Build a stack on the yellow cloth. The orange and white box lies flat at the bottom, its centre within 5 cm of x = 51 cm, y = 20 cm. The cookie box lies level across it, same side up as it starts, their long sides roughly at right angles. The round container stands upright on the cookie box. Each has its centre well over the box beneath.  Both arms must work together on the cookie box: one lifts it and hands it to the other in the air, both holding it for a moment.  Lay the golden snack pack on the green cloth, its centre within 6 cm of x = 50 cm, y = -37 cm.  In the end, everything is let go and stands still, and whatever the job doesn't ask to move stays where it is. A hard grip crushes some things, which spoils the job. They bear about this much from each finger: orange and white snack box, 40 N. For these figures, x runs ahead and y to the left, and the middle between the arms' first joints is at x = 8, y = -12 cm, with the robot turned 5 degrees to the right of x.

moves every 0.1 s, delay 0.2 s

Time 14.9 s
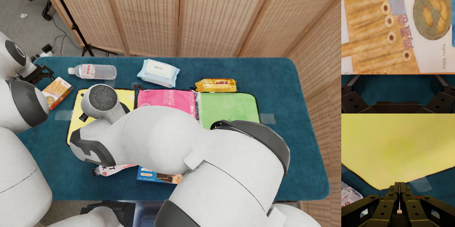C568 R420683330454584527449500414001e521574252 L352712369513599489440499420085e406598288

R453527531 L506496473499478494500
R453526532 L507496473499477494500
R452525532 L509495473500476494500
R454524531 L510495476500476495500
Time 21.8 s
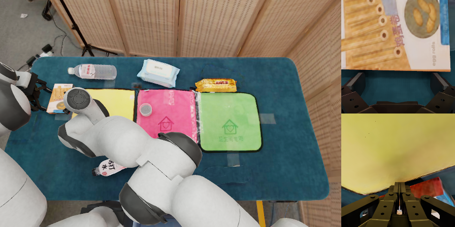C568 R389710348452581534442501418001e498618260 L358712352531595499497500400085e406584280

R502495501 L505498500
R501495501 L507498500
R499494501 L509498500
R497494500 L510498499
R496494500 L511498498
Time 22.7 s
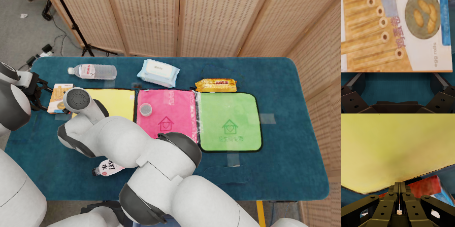C568 R388709348452581534442501418001e498618259 L360712352531595499496500400085e407584280

R492494502 L516497496
R491494502 L518497496
R490494501 L520496495
R490494501 L519496495
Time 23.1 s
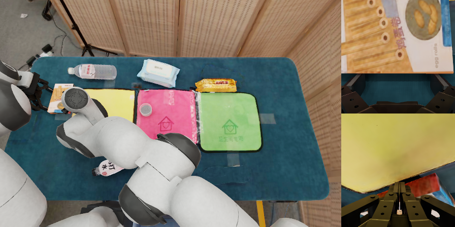C568 R388709348453581534442501419001e498619259 L360713352531595499496500400085e407584280

R490494500 L519496495
R491494500 L519495494
R491494500 L519495494
R491494500 L519495494
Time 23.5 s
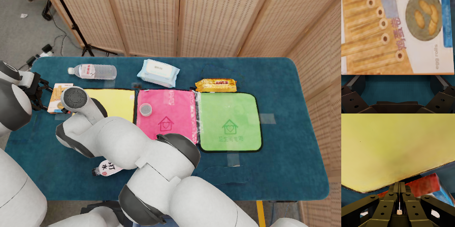C568 R388709349454582534442501419001e497619259 L360713353530595500496501400085e407584280

R491494499 L519496494
R490494499 L519496493499499498500
R490493498 L518497493498499497500
R490493498 L518497493498499497500
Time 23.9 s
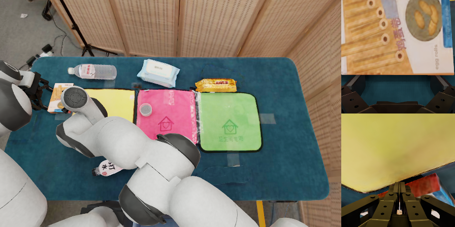C568 R388709349454582534442501419001e497620259 L360712353529596500496501400085e408583280

R490490498 L519494493498499497500
R489486498 L519490493498499497500
R489479498 L520484492498499497500
R489473497 L521478492498499497500
R494466493 L526472488498499497500
R499460489 L531468484498499496500
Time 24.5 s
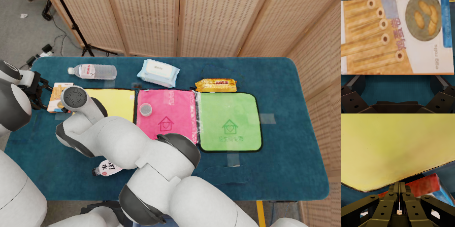C568 R388709350454582534442501419001e497619259 L360711353528596500497501400085e408582279

R508463482 L540473477498499496500
R516467476 L548479471497499495500
R522473471 L553488466497499495500
R525476468499498502499 L556495464497499496500
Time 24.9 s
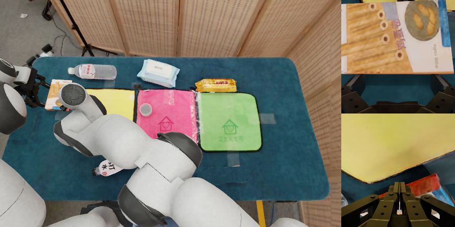C568 R389704350454582535441502419001e498614259 L362704353528596502498503400085e410578276

R526478467500497503499 L557499463497499496500
R526477467500496503499 L556500463497499497500
R525476467500496503499 L556500463498499496500
R525475467500496503499 L555499463498499496500
